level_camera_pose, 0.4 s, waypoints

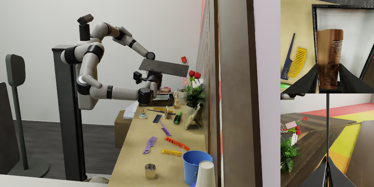R 97 445 1552, 32 -22 92, 5 -97 -25, 2. L 79 746 2059, 3 100 0, -2 0 100, 35. Camera 841, 0 34 94, 100 0 0
R524611638532478592505403475002 L520686765503600500498500600035

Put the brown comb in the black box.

R524611638532478592505403475000 L518697769501600500501500600030
